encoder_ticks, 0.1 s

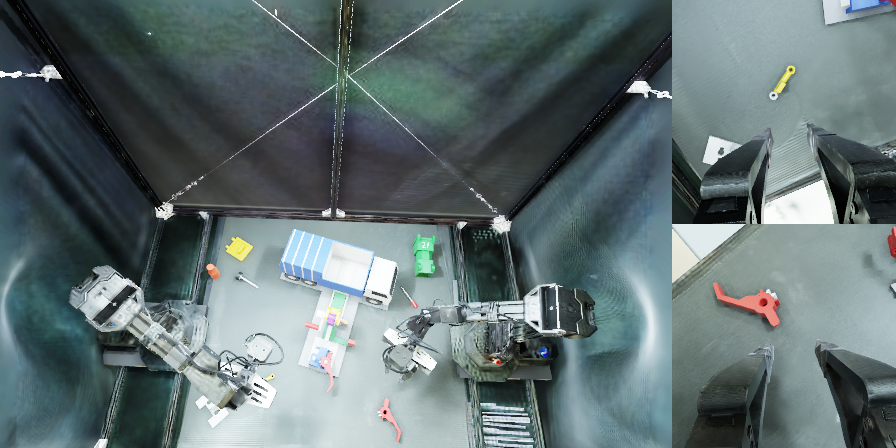R joints -10 -10 56 66 47 -107, -101 -181 96, -62 36 -70, 61 78 -14, 31. L joints -34 -5 22 14 75 -105, -136 190 163, 21 -10 -97, -39 -92 1, 27. Camera -218 11 1257, 44 -2 -90, 3 -100 3
1933,1931,2684,2802,2585,830,31,1662,1989,2300,2203,2905,854,27

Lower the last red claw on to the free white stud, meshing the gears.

1959,1992,2650,2791,2612,730,31,1662,1989,2300,2203,2905,854,28
